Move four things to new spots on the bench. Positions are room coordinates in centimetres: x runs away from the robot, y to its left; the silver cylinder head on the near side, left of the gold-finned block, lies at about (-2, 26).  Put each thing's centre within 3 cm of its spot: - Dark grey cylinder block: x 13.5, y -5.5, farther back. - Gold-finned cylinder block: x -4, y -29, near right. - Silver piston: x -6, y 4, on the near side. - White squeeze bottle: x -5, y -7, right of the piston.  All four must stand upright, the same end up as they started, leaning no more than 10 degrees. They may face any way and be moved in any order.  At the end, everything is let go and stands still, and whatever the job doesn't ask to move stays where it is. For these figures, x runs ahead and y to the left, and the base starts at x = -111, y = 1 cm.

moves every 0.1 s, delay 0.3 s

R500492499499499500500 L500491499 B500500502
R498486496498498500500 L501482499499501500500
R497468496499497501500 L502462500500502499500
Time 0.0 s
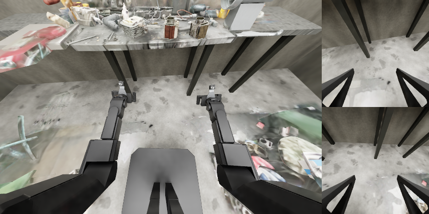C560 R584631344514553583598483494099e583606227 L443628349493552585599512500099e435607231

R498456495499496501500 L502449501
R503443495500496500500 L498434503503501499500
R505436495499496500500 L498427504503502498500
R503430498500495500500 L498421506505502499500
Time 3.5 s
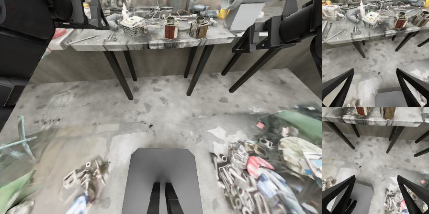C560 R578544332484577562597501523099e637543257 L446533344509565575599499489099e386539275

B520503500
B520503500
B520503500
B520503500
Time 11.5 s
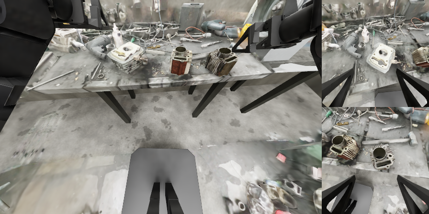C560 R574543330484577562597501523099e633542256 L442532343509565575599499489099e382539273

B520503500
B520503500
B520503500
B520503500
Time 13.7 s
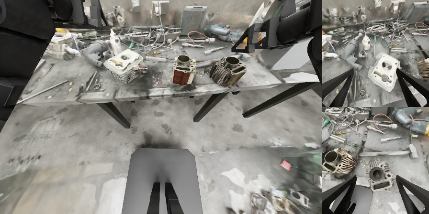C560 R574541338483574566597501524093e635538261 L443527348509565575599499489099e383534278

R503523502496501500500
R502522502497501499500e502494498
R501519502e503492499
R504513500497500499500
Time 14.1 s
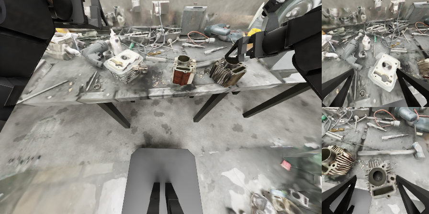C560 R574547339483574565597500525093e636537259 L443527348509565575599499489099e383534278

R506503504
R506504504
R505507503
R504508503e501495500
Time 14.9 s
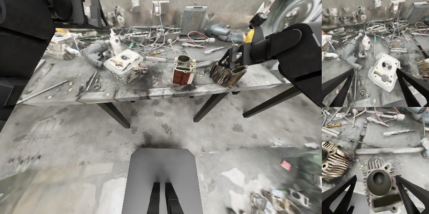C560 R573555341482575563597501526093e636536259 L443527348509565575599499489099e383534278

R505504499
R505504500
R505504500
R505504500
R504504500
R503503500
R502503500
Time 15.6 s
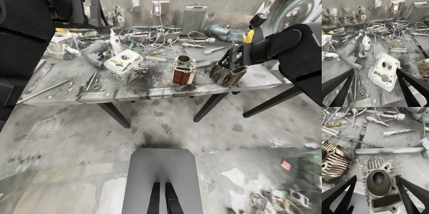C560 R573555341483575564597501526093e636535259 L443527348509565575599499489099e383534278

R502503500
R502503500499501499460
R502503500499501499460
R497504498499499500460
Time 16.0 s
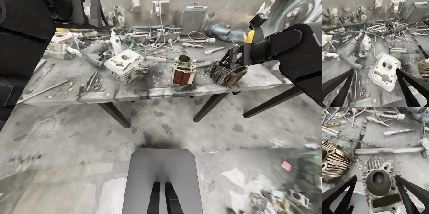C560 R573555341483575564597501525093e636535259 L443527348509565575599499489099e383534278

R496502499500499500460
R497501500500499500460
R497501500500500500460
R498500500500500500460
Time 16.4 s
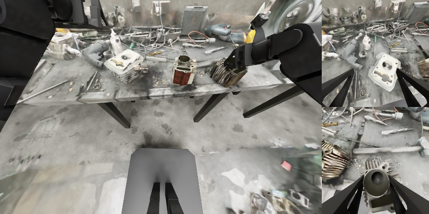C560 R575555341484576563597500524056e637534259 L443527348509565575599499489099e383534278

R498491500
R498482500
R497468501
R497453503503500502490
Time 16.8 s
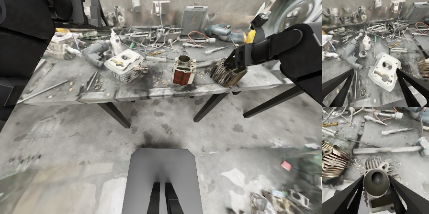C560 R575555341485576563597500524056e637534259 L443527348509565575599499489099e383534278

R497449507507499502490
R498445511511500502490e502474506
R499453511511500502490e502478504
R501464508510500500490
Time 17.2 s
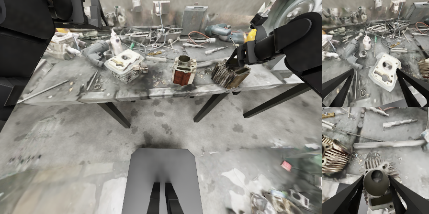C560 R575553338486583554597501524056e636531261 L443527348509565575599499489099e383534278

R505471506509502501490
R504472506509501501490
R504471506509501501490
R504471506509501501490
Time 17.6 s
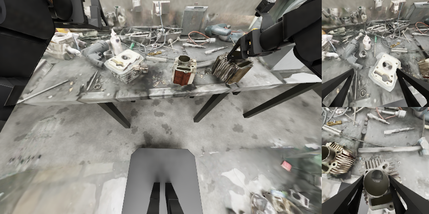C560 R573547339484582555597502525056e636527263 L443527348509565575599499489099e383534278

R504473505508501500490
R502479503506500500490
R500490501503499501490
hold
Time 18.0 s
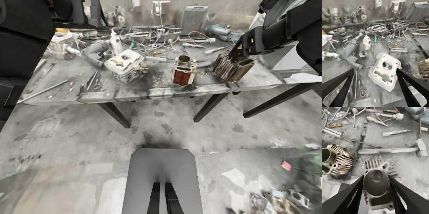C560 R574544340485580558597501524056e636527263 L443527348509565575599499489099e383534278

hold
hold
hold
R495502507
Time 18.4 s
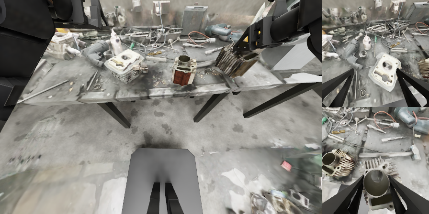C560 R574540341484577562597501524056e636526263 L443527348509565575599499489099e384534278

R491502515
R485502527
R479500535e481492534
R476498537e479488535
R479497535
R477498535
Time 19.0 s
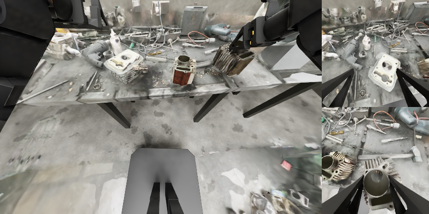C560 R572541346484577562597501524056e634526267 L443527348509565575599499489099e384534278

R476499535
R474498535
R473496534e473488530
R471496532e472486529
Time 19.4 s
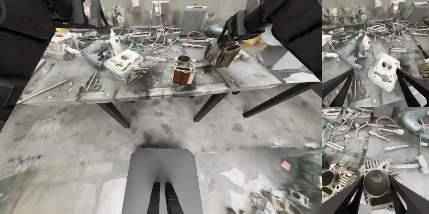C560 R565542358484578561597501524056e626524279 L443527348509565575599499489099e383534278

R471496530
R469497529
R467498528
R465497526
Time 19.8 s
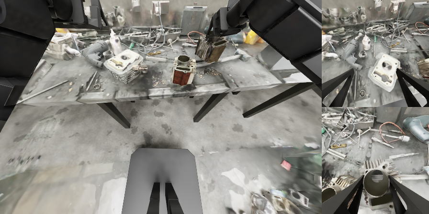C560 R555542371484578561597502524056e616522290 L443527348509565575599499489099e383534278

R464495525
R465497524
R467500523
R478499515
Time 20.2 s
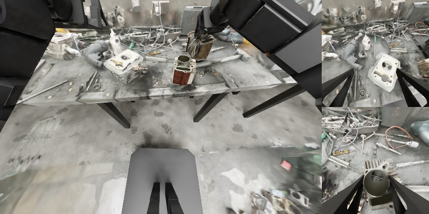C560 R544545380484578560597502523056e606522298 L443527348509565575599499489099e383534278

R485505509
R489508508
R488514507
R487516502
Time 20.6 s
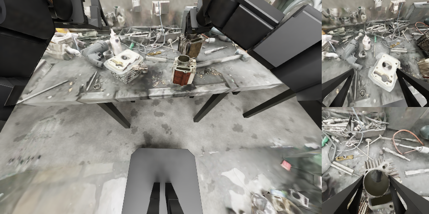C560 R536547386484577561597502523056e598523303 L443527348509565575599499489099e383534278

R488518499
R489514499
R490511500
R490509500
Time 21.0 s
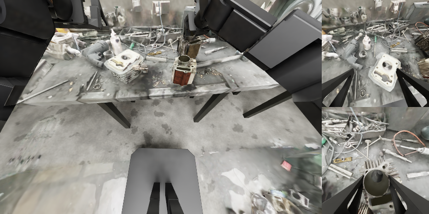C560 R536551388484577562597502523056e596524304 L443527348509565575599499489099e383534278

R490507500
R490508500
R490510500
R490511500
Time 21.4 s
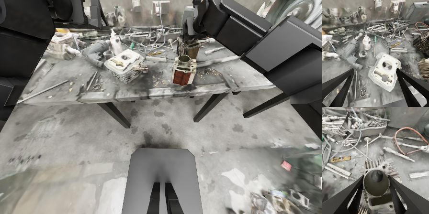C560 R536554388484577562597502522056e596526304 L443527348509565575599499489099e383534278

R490511499
R490510499
R491510498
R491510498
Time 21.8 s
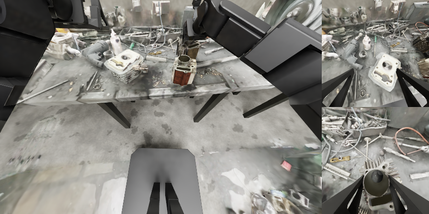C560 R536554388484576563597502523056e596526304 L443527348509565575599499489099e383534278

R490510498
R490510498
R491510498
R493509497
R494508496
R496508497
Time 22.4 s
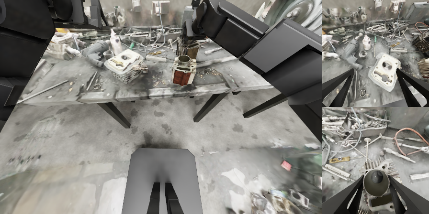C560 R535555389485576563597501522056e596527304 L443527348509565575599499489099e384534278

R497507497
R498506497
R498505498
R498504498
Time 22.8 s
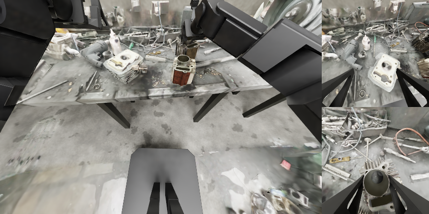C560 R534555389484576563597501523056e595527304 L443527348509565575599499489099e383534278

R498503499
R498503499499500499515
R499502499499500499515
R499502499499500500513
R502501500
R503500501
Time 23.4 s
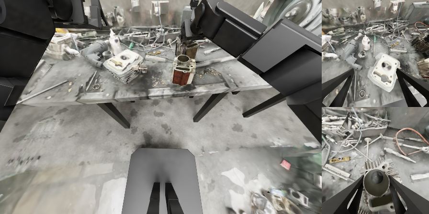C560 R534555389484576563597501523062e595527304 L443527348509565575599499489099e383534278

R503500501
R503500501
R503492499500501500524
R504484498500501500524
R503471493501500500513
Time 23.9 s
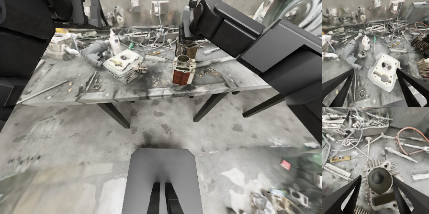C560 R533555388484576563597500524069e594526305 L443527348509565575599499489099e383534278

R505458491
R503462482503498500500
R507477475502498500500
R507493470501497500500
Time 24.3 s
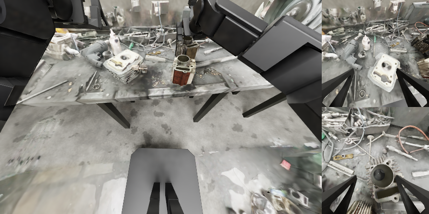C560 R531551385484578560597501525092e595525305 L443527348509565575599499489099e383534278

R504498468501497500500
R502502467501497500500
R502507466500496500500
R503509465499496499500
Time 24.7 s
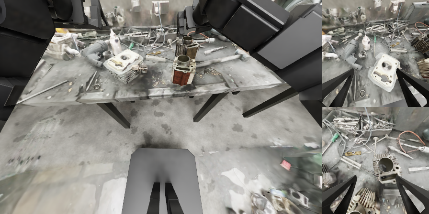C560 R530543375481577561596500529092e599521303 L443527348509565575599499489099e383534278

R504507466500497499500
R503506467501498499500e514495492
R503509469500498499500e513494493
R504506478499498498500
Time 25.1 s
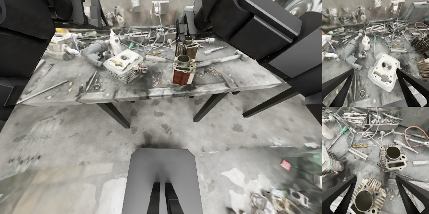C560 R527543362477576560594501535092e603523300 L443527348509565575599499489099e383534278

R505498485501499499500
R506499487501500500500
R507499487
R507500490501500499500e508488496
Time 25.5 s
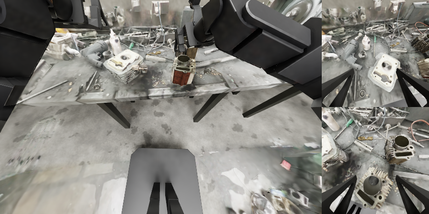C560 R525546351475577559592501538092e606523298 L443527348509565575599499489099e383534278

R507501492e507486496
R510498497
R508495499
R508497498
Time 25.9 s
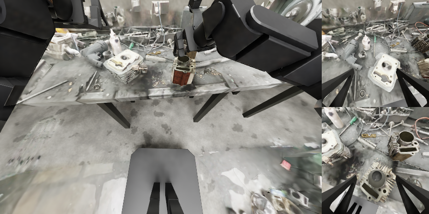C560 R524547345473577558591502541092e607522298 L443527348509565575599499489099e383534278

R507497496501501499500
R507497496
R508496498e507488496
R509496501e507488496
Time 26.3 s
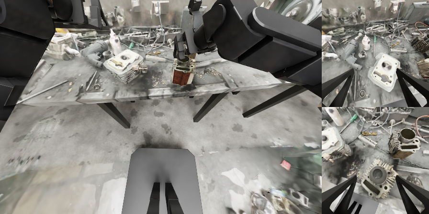C560 R523547342473577557591501541092e607520298 L443527348509565575599499489099e383534278

R510495503
R509497504
R509497504
R509497504
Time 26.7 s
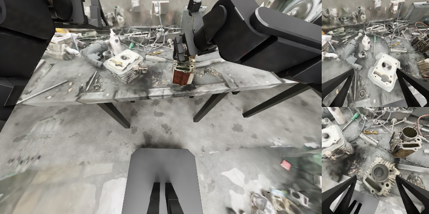C560 R523547341473577557591501542092e607518298 L443527348509565575599499489099e383534278

R507497503
R504498502
hold
hold
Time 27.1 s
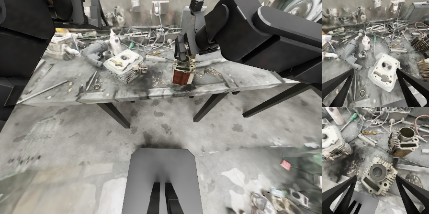C560 R525547342474577558591501541092e608518297 L443527348509565575599499489099e383534278

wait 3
R499507504
R498515507
R499515505
R499520504
R497521503
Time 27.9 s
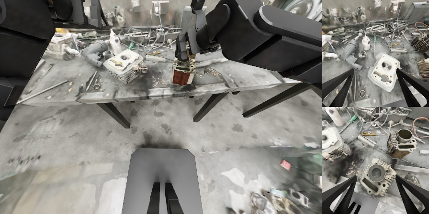C560 R525546343474575560591500541092e608517297 L443527348509565575599499489099e383534278

R496523503
R496520502
R496516501
R495515501
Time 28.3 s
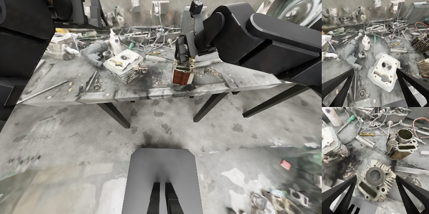C560 R526550345474575561592499540092e608519297 L443527348509565575599499489099e383534278

R494516501
R494517501
R493517500
R493514499
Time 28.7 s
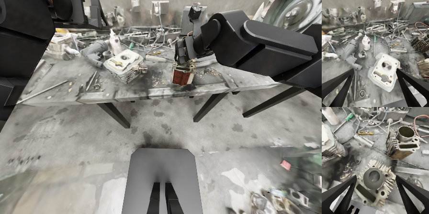C560 R526552346475575561592499539092e608521297 L443527348509565575599499489099e383534278

R493511497
R493509497
R493509497
R493509497
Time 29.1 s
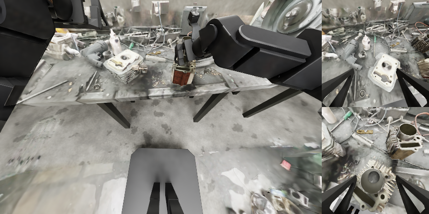C560 R526555347475575561592499539092e608523297 L443527348509565575599499489099e383534278

R492509497
R495507498
R498504500
hold
hold
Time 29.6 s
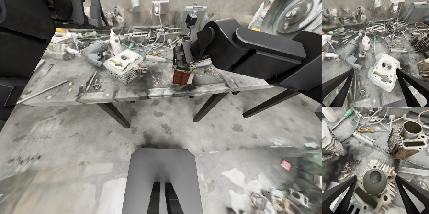C560 R524556347474576560592500540092e607524298 L443527348509565575599499489099e383534278

hold
hold
R499500500500499500460
R499500500500499500460
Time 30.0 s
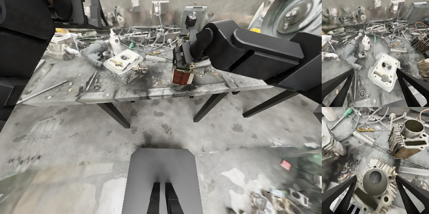C560 R524557347474576559592500540093e607524298 L443527348509565575599499489099e383534278

R500500499500500501460
R500500499500500501460
R501501499500500500460
R501501499500500500460
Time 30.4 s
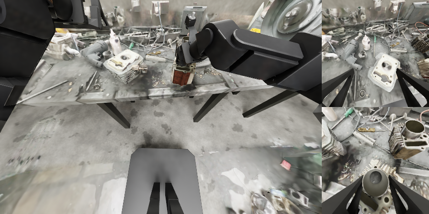C560 R524557347474576559591500540057e607524298 L443527348509565575599499489099e383534278

R501501499500500500460
R501493499
R501485500
R501472501
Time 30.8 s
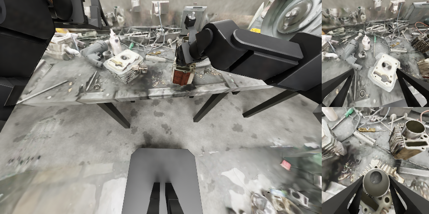C560 R524557347474576559591500541056e607524298 L443527348509565575599499489099e383534278

R500461501
R498456504504499501490
R497452508508499502490
R496454510509500503490
R496457510509500503490
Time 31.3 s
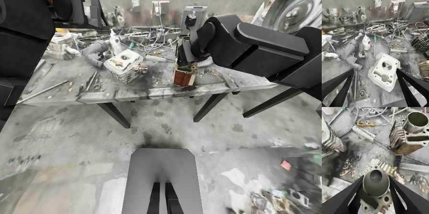C560 R525557344476582552592501540056e607522298 L443527348509565575599499489099e383534278

R495461509509499503490
R495463509509499503490
R495463509509499503490
R495463509509499503490
